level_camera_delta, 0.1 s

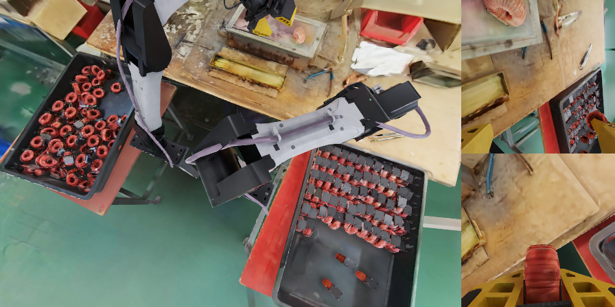R 275 489 248, 20 82 54, 53 37 -76, 19. L 132 422 495, 74 65 -17, 54 -73 -42, 76. Camera 654, -1 96 26, 100 1 0

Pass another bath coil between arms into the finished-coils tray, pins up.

R525503408468536492481 L523521532554515510501
